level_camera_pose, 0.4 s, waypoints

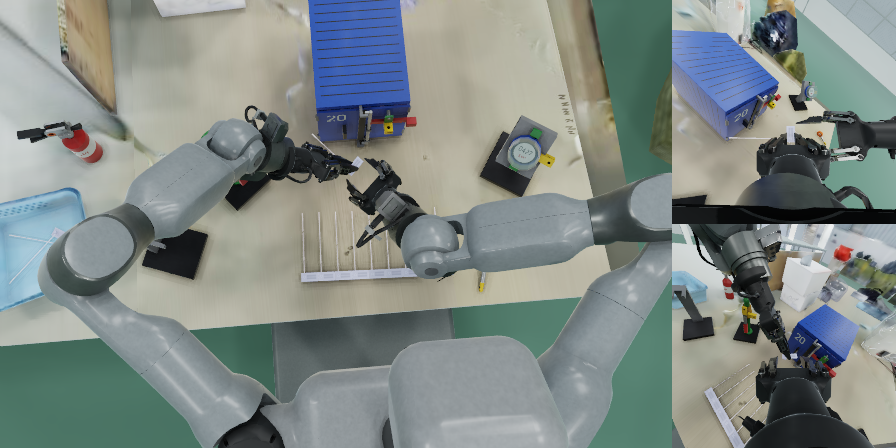R 41 1257 367, -37 70 61, 65 -27 71, 55. L 28 1271 382, 73 67 12, 55 -48 -69, 19. Camera 1492, 0 98 20, 100 0 0
R510814342463570561565473571055 L507818345573567512555452431019

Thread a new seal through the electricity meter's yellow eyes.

R508818345463569561565472571056 L507818345573567512555452431000
